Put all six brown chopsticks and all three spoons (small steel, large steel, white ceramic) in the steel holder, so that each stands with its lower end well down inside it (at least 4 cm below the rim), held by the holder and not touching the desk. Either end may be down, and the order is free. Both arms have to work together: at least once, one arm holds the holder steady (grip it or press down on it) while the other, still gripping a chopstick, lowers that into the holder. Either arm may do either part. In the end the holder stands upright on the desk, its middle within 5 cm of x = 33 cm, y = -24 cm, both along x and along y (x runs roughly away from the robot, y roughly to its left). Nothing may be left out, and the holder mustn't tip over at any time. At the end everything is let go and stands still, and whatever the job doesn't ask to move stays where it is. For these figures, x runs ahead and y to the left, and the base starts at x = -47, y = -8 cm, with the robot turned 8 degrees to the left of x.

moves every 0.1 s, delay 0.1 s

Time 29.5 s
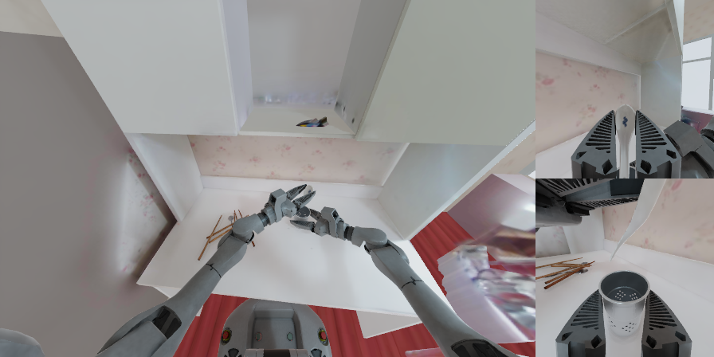C538 R538660374432537563568499573101e584603240 L551616376581493558558498419046e433601259 E500539

L503532500
L503531497
L503517497
L502514497
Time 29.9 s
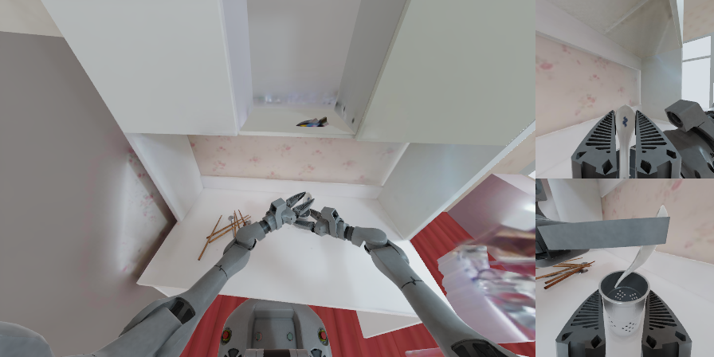C538 R538660374432537563568499573101e584603240 L551628376581492559559499419046e439600265 E500539

L501517496
L502515496
L503511497
L503510497
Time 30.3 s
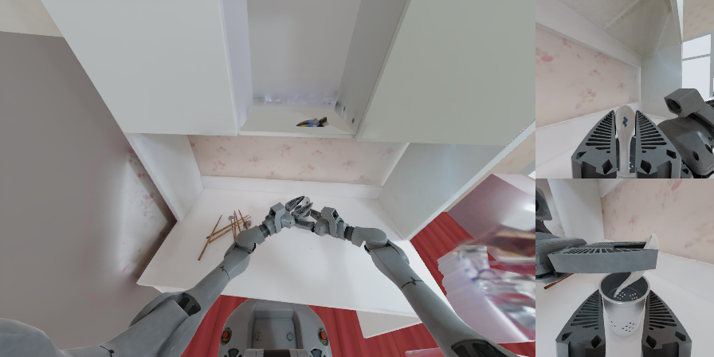C538 R538660374432537564568499573101e584603240 L550635376581492559559499419046e441600268 E500539

L502510497
L503505497
L503504497
L503504497
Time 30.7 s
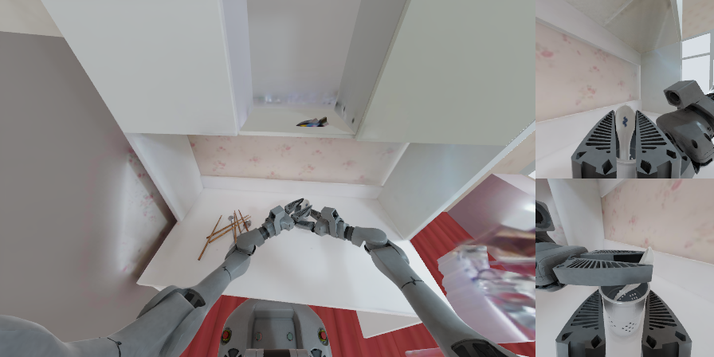C538 R538660374432537564568499573101e584603240 L550638376581493558558499419046e443599270 E500539

L502505497
L502504498
L502504498
L502503498
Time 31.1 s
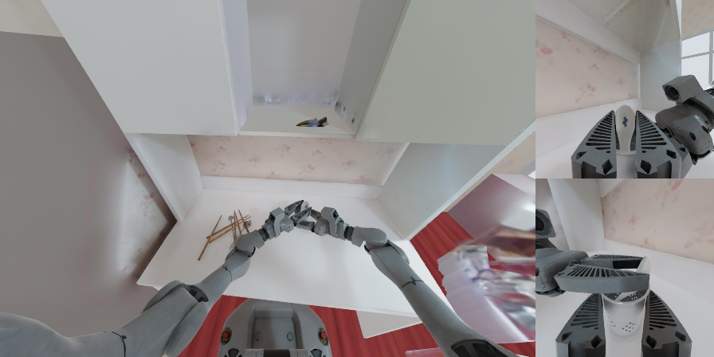C538 R538660374432537564568499573101e584603240 L550641375581493558558500419046e445598272 E500539

L502501498
L503499499500500499516
L503499499500500499516
L502498499500501500510
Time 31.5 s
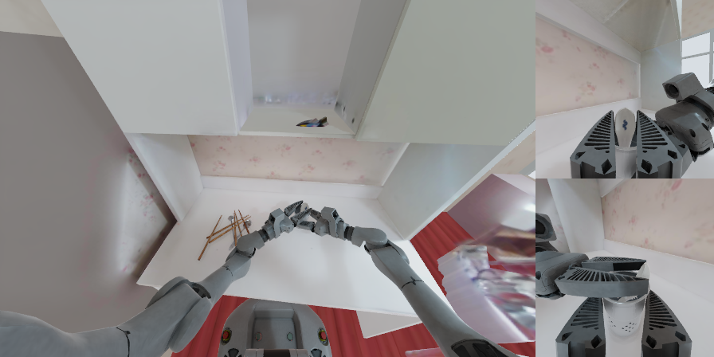C538 R538660374432537564568499573101e584603240 L550642375581492558558499419055e446597274 E500539

L502498499
hold
L501502498
hold
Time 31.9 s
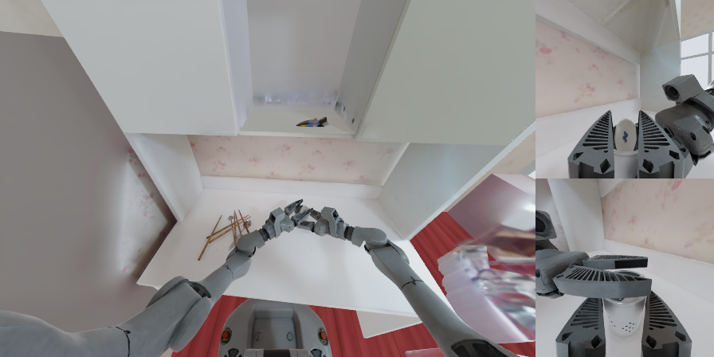C538 R538660374432537564568499573101e584603240 L551641375581492558558499418059e446597274 E500539

hold
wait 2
L494497496
L488494492
L479494486
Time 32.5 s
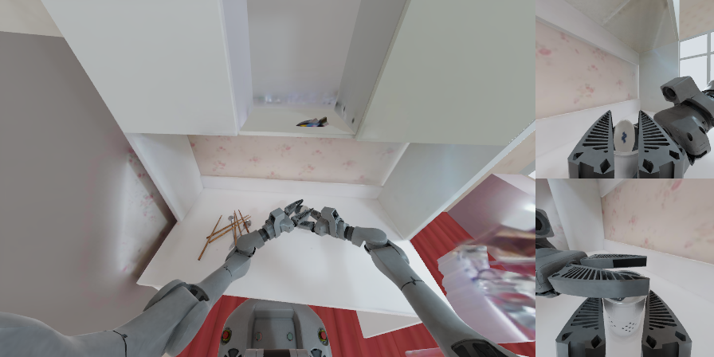C538 R538660374432537564568499573101e584603240 L550639374582492557557499418059e444598271 E500539

L473492483
L470492481
L469492481
L469494481499499501500
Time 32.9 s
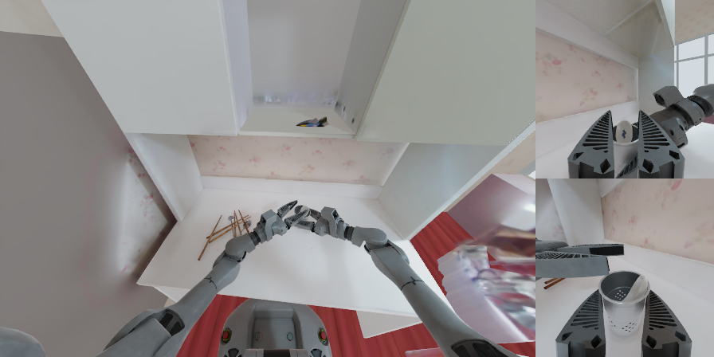C538 R538660374432537564568499573101e584603240 L540634367581491557558499418059e433601258 E500539

L469495481498499502500
L467497484496498503500
L465499487494497504500
L464504491491496506500
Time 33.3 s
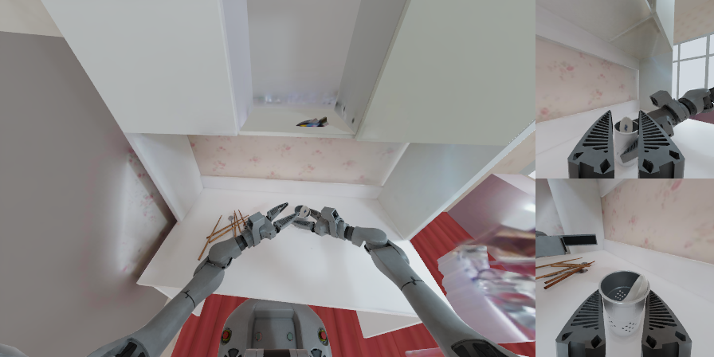C538 R538660374432537564568499573101e584603240 L528631361580495559559498419059e421599246 E500539

L464508494489495508500
L464512497487494509495
L465514498487494509495
L465514499487494509494e481485483
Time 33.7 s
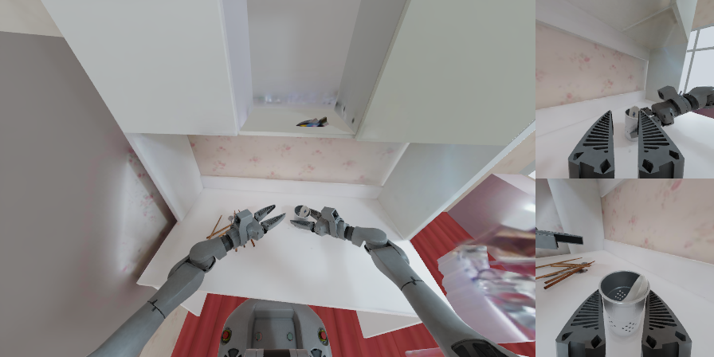C538 R538660374432537564568499573101e584603240 L512634360574515565567492426055e409592235 E500539

L465513500486494510500e484486487
L466513499486494509500
L466512499486494509500
L465512500486494510495
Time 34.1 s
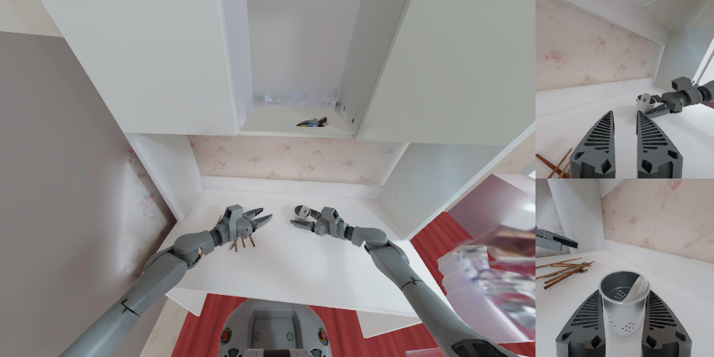C538 R538660374432537564568499573101e584603240 L499638361566535567574487434052e403587231 E500539

L465511501487494510495
L465510503488494509495
L464509503487494509500
L464509504487494510500
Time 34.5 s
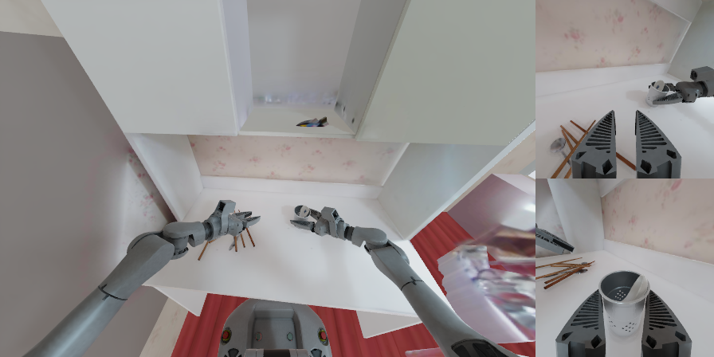C538 R538660374432537564568499573101e584603240 L485643361555555563581485443046e399584234 E500539

L464508505488494510500
L463506506488493509495
L463505506488493509495
L464506506488493509494
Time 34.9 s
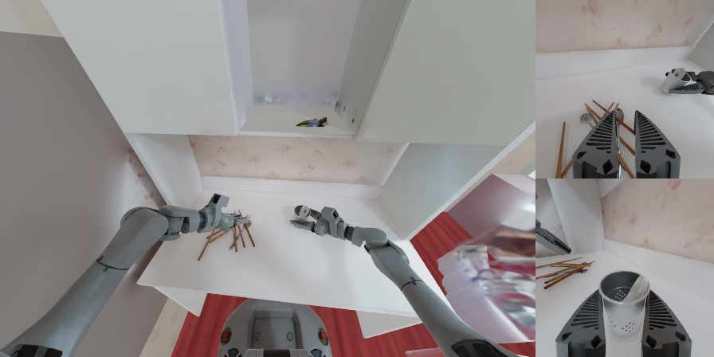C538 R538660374432537564568499573101e584603240 L471648361541573555587486453041e398583243 E500539

L464506507488493509500
L461506507488494510500e474457545
L452506509487493512500e475451547
L447504513488491512495e484455545
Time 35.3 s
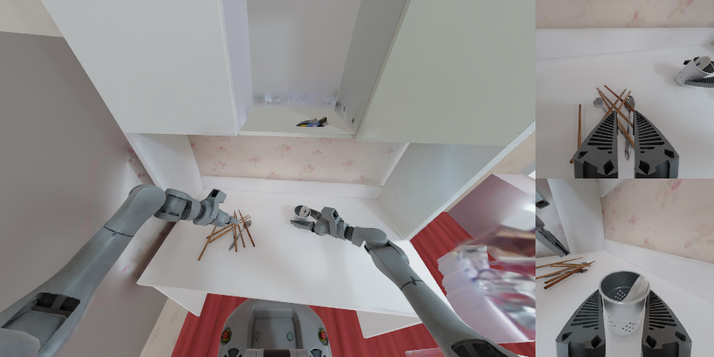C538 R538660374432537564568499573101e584603240 L461653360529586542592487462036e395576258 E500539

L449500516490491511495
L458498515492493509500
L469498511494495507500e499474528
L478496510497497505500
